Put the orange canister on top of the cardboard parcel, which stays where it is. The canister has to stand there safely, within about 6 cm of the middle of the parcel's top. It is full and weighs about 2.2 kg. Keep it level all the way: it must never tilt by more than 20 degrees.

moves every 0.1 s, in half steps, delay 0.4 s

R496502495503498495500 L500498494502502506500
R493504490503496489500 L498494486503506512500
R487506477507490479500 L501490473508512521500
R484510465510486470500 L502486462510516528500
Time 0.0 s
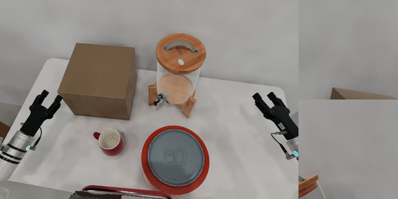C560 R586629328468506595589536528062e571616217 L418641333540487591587475458062e417618234

R482512459510486470500 L508488460511518530500
R484510457510486470500 L512490461513518532500
R484510457513486471500 L521494463515518531500
R485512454513484471500 L523496464514518529500
R485512454513484471500e520490482 L528498465516518527500
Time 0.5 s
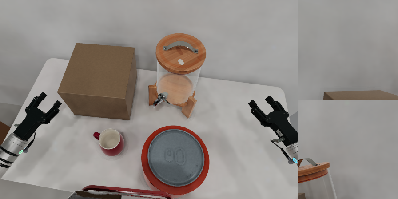C560 R583631323462506592592516537062e573616216 L419638327550489586586493449062e413616233

R487510454515486471500 L532498466518518528500
R484512452515486473500 L539500468518520526500
R484512452515484473500 L539500470518520526500
R485512454515484473500 L542502473519520524500
R485512454515486473500 L546504472521520523500
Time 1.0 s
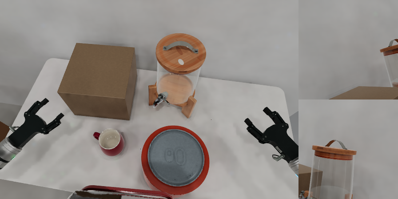C560 R578633312451507587586485549062e577614212 L426637318566493575574524437062e408614232

R483514453516484475500 L551504473521520523500
R483514453518484474500 L553504475523520523500
R484512457518484474500 L556506476524520520500
R484512457518484474500 L556506476524520518500
R484512457518484476500 L556506478524520518500
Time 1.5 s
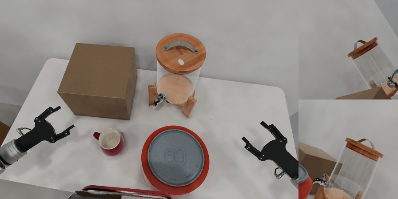C560 R574636300442508581570455555062e580612210 L437637310579497561554552433062e407614233

R482512459518484476500 L559508479526522518500
R481512464520484476500 L559508481525522516500
R481510464521484478500 L557508482525522516500e504500507
R478510467521484478500 L557508482527522515500e503500510
R477508471523484477500 L552506485527520513500
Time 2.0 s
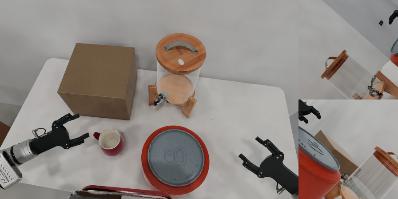C560 R570639289433509574548430552062e584610209 L451639304589501546530575441062e410615234

R478508473523484479500 L552506485529520513500
R476508475521482479500 L554508485529522513500
R474508480523482479500 L553508487528522511500
R475508484524484481500 L551506490527522509500
R485504490512490490500 L531504493516514504500
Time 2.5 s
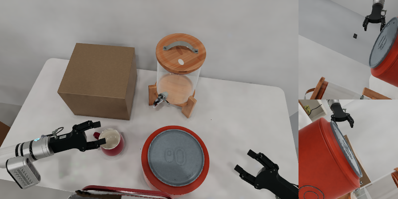C560 R565642281425510566523411540062e586608209 L465641299596504528508590458062e412615237

R486504494512490490500 L526504495513512503500
R482504495517488487500 L527506492518514505500
R480504495516490489500e506496498 L527504494518514505500
R487502497509494495500e507494494 L516502498509508504500
R493504498505496495500 L512502497509506502500
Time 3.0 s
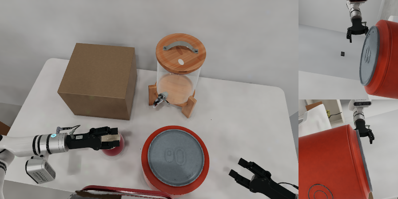C560 R560643277419511558504403524062e587608211 L476643296599507514496598479062e414615243

R492502500509494493500 L513502496511508501500e493494512
R487502499510494493500 L515504496509510502500e494492514
R487502499510494493500 L513502501511508503500
R489502499509494493500 L510502499509506502500
R490504501507494494500 L510502497509506502500
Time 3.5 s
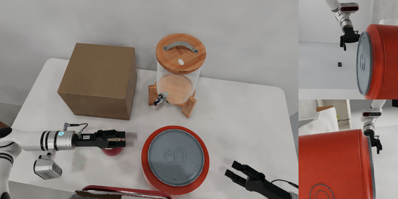C560 R556644276416511554495401513062e587607211 L481644295599509506492599492062e415614247

R488502503509494495500 L510502497509506502500
R492502502 L506500498504504501500
hold
hold
hold
